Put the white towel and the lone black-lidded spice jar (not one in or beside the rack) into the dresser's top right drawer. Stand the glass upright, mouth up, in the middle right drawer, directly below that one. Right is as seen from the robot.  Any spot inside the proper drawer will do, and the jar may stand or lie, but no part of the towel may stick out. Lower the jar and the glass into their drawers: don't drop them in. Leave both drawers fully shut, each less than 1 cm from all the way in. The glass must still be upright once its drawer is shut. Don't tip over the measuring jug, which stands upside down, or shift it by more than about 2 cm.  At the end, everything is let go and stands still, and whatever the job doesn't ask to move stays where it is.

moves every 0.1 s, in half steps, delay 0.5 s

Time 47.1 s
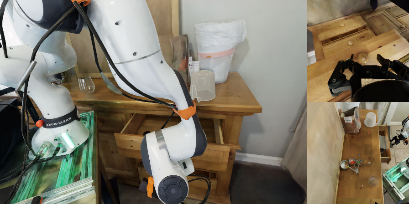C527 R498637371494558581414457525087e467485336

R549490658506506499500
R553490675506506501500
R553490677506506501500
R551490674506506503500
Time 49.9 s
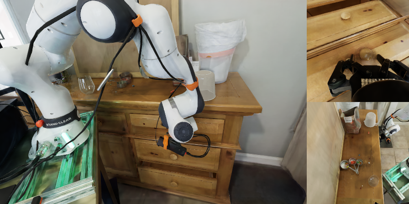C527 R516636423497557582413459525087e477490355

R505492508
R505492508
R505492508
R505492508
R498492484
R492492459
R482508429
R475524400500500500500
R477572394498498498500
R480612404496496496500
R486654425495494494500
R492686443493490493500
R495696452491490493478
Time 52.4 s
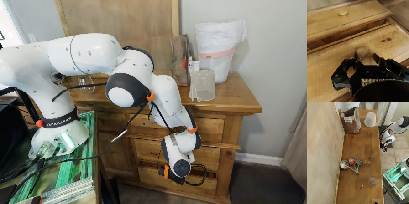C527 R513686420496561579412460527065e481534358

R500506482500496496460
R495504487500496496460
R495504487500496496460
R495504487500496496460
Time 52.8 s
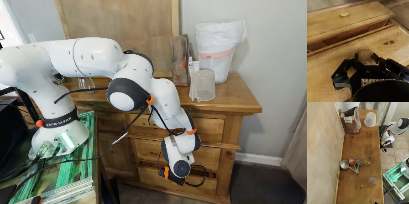C527 R513690420496562578412461527058e481537360

R495504487
R495504487
R495504487
R495504487
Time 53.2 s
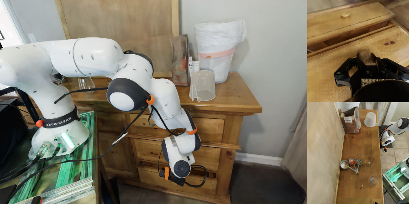C527 R514690420497563578412461528048e481538360

R488504463
R482504442
R469504401
R459502364
R450502332e489476431
R444502315496496498490e486474425
R443500309494496499490
R444500313492496499490
R447500321492496499490
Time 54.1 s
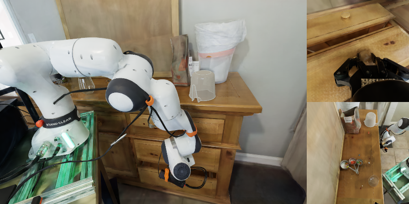C527 R513690416497562579412461527048e480537358

R449498324492496499490
R449498328492496499490
R450498332492496499490
R456496348494496501490
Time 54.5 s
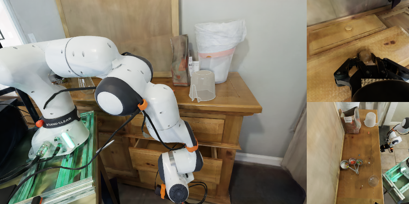C527 R508690399498560580412461527048e479536350

R459496362496496500490
R468496389e468498445
R475496414e471500453
R484494443
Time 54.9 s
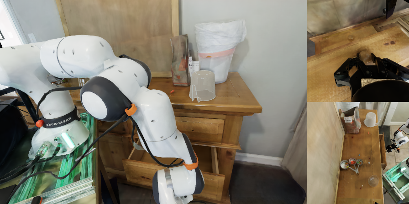C527 R500690374497561579412462527048e475535340

R490494465
R494494479
R494494485
R496494484
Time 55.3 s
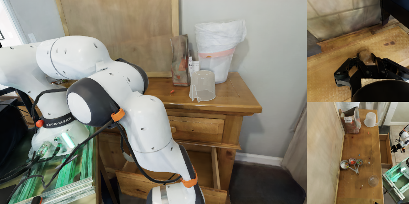C527 R495690357497563578411462527048e472535334

R496494484
R497494486
R497494490
R500494496
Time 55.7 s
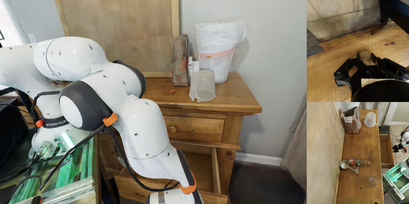C527 R494690353497563578411463527048e470535331

R500494502
R503494506
R503494508
R503494508
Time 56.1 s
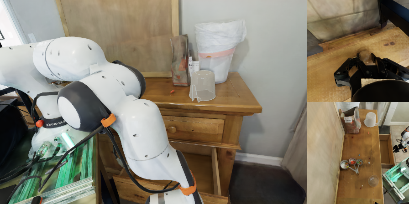C527 R494690351496563577411463526048e470535330

R503494508
R503494508
R503494508
R503494508
R503494508
R503494508500502500522
R503494508500502500522
R503494508500502500522
R500500502498500500516
R496506498496500500508
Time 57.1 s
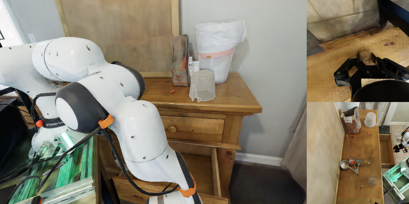C527 R493690350496563577411463526048e469535330

R492510497
R492512497
R492512497
R494510497
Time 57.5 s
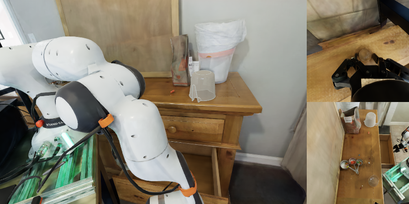C527 R494688351496562579411462525066e469535330

R497510494
R501508494
R503506494
R504486477498500498518
R504468461498500498518
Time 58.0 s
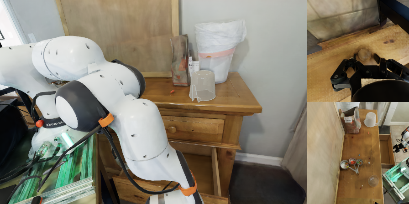C527 R494688352496562579411461526070e469534330

R505426451494498499515
R502388447488496499507
R498350466482492498500
R495326487474488499500e513292531
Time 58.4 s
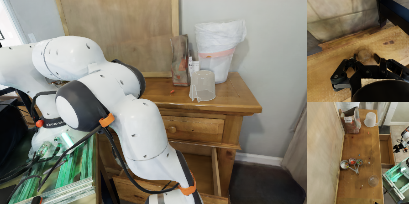C527 R493689351495563578412461526071e470534330

R492308521468484499500e507268562
R489298549466484502500
R491294585464484502500
R493294607462486504500
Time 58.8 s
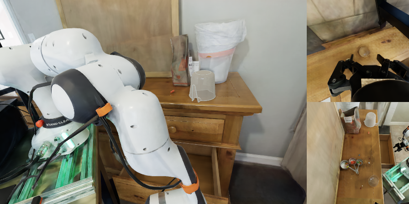C527 R495682345496566575411463528087e470526330

R497296621462490502500
R501298625462492500500
R501300623462496500500
R502302616464500498500
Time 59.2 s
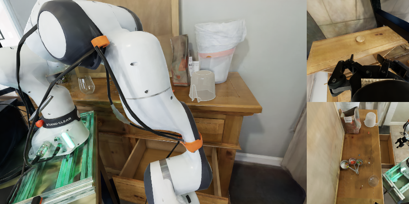C527 R498659346493577564409469528087e472498337

R498302611466504498500
R497304607465506496500
R495306603467510495500
R495308601469514493500
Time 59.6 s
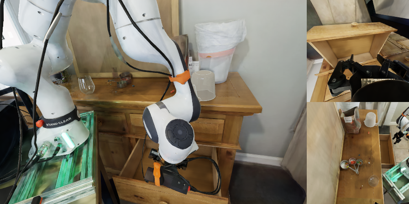C527 R501632363488587547407473526087e465470357

R493310601471520493500
R489310602473522493500
R475314607475520495500
R464316611475516495500
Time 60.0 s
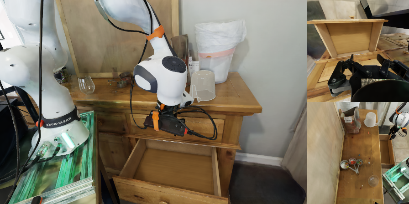C527 R503606383489594531407479530087e445449374

R436334613477506494500
R418348615479498494500
R387378611483484496500
R367400607487474495500
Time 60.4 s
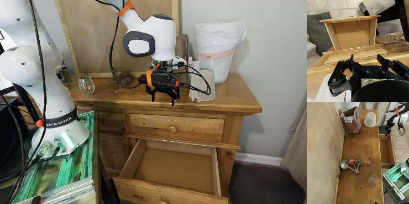C527 R503580400494598517408488538087e420439376

R343434595494464497500
R326458589498458498500
R314476582502454502500e409532421
R310484581504448502500e426532413
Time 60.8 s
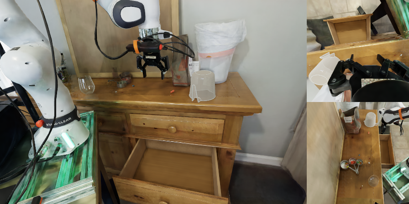C527 R494558420498600508408495539087e398437374

R310486581506446501500
R310488581508444501500
R311488581506442501500
R314490582506442503500
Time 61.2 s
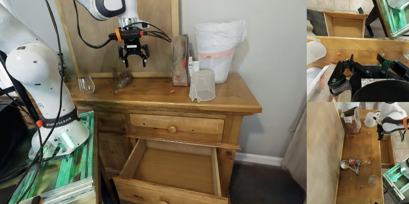C527 R471549438498600505402497520087e382439369

R317498580506448503500
R319508578506454503500
R335520570504466502500
R346530565502476502500
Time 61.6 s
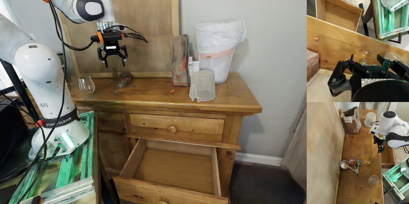C527 R442549451496600507400497493087e375443358

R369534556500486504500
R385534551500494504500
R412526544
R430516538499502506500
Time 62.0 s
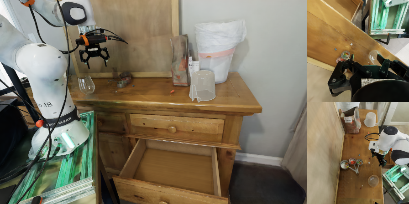C527 R414550462494599509405497468087e376444352

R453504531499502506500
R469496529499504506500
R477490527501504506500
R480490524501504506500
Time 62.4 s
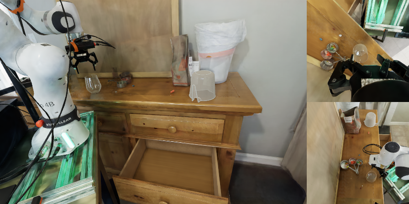C527 R395557467495599510409499459087e377443353

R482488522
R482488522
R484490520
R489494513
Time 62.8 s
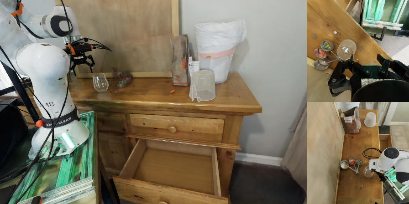C527 R390559468494599509409498459087e379442356

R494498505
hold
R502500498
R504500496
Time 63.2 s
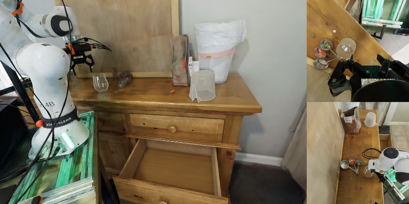C527 R389558470493599510409497460087e379442357

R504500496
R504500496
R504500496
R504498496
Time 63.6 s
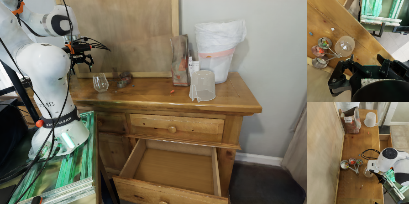C527 R388558472491599510408496460087e380441359

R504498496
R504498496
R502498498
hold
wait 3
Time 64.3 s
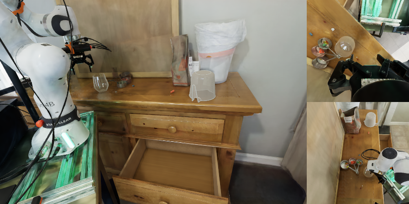C527 R388558471491599509408496460087e380441359

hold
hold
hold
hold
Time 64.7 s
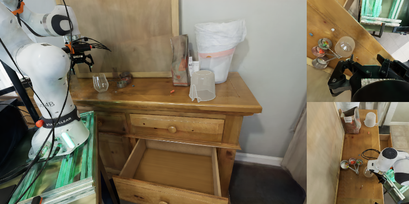C527 R388558471492599509408496460087e380441359

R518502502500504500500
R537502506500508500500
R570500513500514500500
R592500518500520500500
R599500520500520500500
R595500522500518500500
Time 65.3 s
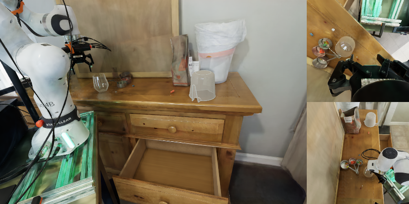C527 R388558471492599510408496460087e379441359

R571502521500512500500
R553502523500508500500
R530504519
R518504518
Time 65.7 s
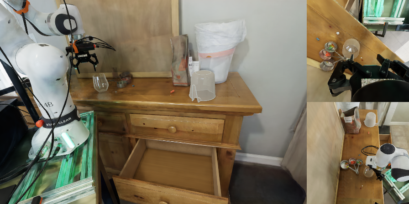C527 R397558472493599510405496468087e379441361

R510504515
R508504515
R507504513
R507504513
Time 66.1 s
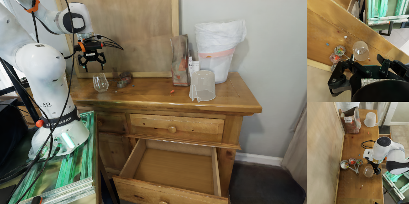C527 R407557473493599510403496476087e379440364

R505504513
R503504510
R499502506
R496500502
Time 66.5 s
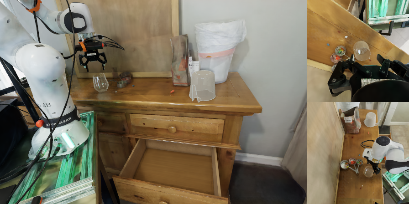C527 R408557473493599510403496477087e380440365

R494498501
R494498499
R496498498
hold
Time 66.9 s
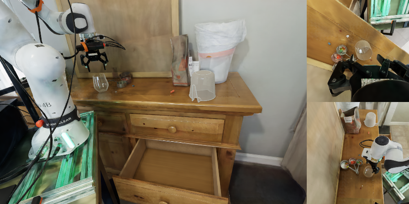C527 R409558475494599510403496476087e381439367

R502498496
R504498496
R504498496
R504498496
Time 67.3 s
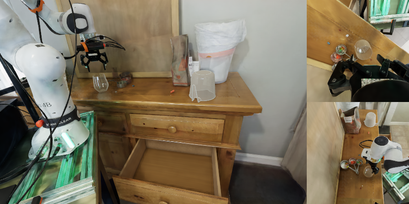C527 R409558476493599510403496476087e383439367

R502500496
R502500496
R502500496
R502502496
R502502496
R500502496
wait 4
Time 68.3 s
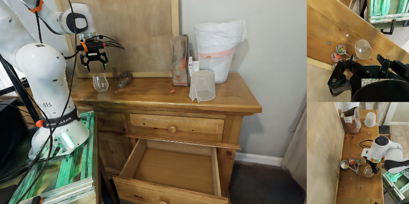C527 R409557476493599511403496476087e382439367

R498520500
R498540500
R498556502
R498568504
R497564508
R499558510
R499540510500502502460
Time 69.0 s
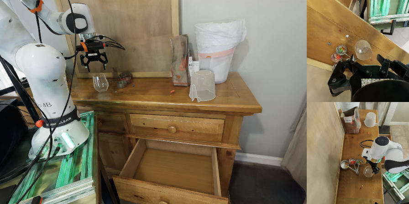C527 R409558475494599511403497476087e382439367

R503526512500502502460
R503516510500502500460
R505510510500502500460
R503504508500502500460e505500512
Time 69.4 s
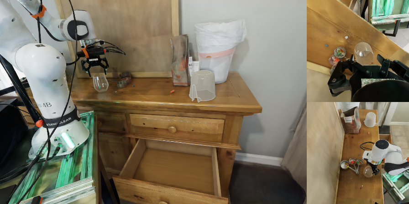C527 R409566474495599511403497476087e385438370

R503504508500502500460
R503504508
R503504508
R503504508
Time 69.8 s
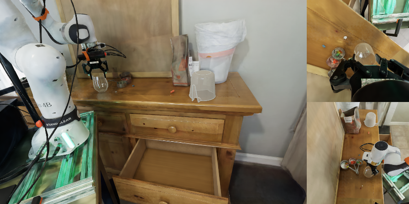C527 R408569474494599511403497475075e387438373

R503504508
R503484508
R503462506
R507422505
R508384501
R531370493
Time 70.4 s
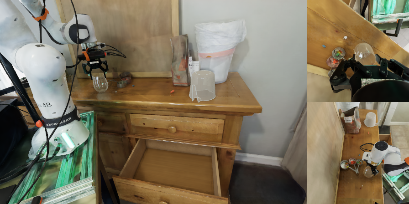C527 R409569474494599511403497476075e387438373

R548370483
R563398473
R569426470
R560452474498494504490
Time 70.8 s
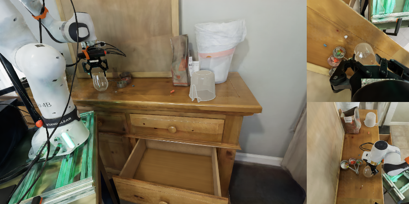C527 R409565475494599511403497476075e385438371

R548468479498494504490
R527476485498492504490
R511480491498492504490
R499482494498492504490
